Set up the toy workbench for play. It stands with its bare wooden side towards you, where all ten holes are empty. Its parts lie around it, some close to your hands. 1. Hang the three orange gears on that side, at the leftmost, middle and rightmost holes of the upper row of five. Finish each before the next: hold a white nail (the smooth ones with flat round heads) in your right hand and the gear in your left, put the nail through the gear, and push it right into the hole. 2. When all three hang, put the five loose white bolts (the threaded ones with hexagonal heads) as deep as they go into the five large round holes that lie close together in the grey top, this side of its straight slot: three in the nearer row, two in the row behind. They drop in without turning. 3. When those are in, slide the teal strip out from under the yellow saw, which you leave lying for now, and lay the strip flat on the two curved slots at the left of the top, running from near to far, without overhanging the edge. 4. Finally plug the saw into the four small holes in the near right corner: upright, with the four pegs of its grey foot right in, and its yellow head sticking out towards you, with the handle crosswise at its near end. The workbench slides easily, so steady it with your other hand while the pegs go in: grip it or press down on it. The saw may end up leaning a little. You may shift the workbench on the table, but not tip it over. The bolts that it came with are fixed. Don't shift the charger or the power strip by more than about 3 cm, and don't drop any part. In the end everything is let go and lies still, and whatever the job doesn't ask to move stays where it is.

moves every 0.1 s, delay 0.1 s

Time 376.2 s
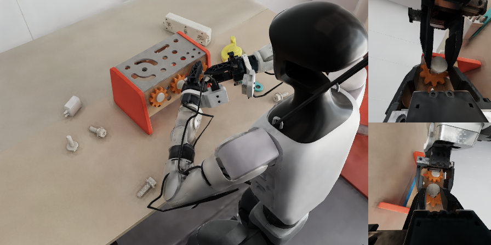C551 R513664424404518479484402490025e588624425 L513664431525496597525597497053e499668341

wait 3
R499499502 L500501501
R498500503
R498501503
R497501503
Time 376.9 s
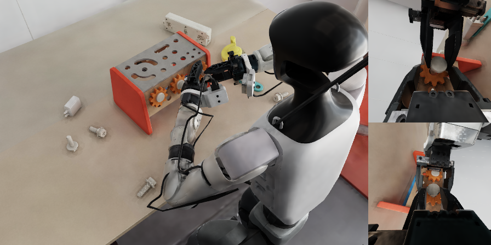C551 R513664424404518480484402489025e588624425 L513664431526496597525597497053e499668341

R498502502
R499503502
R499504501 L500501500
R499504501 L500501500
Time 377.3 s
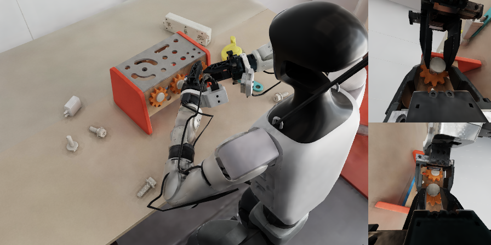C551 R512664425404517479485402490025e587625425 L513664431525496597525597497053e499668341

R499504502 L500501500
R499504502 L500501501
R499504502
R499505502
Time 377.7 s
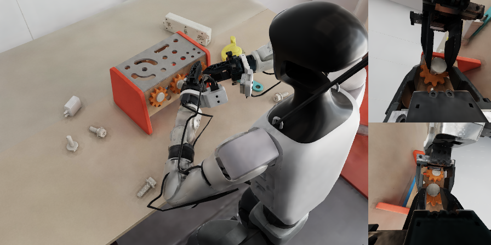C551 R512665425404517479485402490025e586625425 L513664431525496597525597497053e499668341

R499504502 L501500500
R499503503
R498503503
R498503503
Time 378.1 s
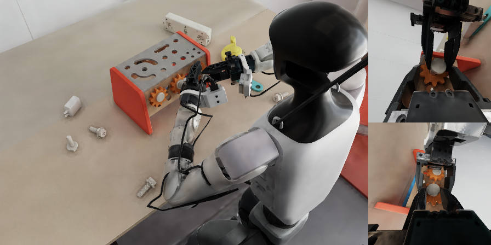C551 R511665426404517479485402489025e585626425 L512665431525497597525597497053e499668341

R499502502
R500502501
R500503501
R500503501
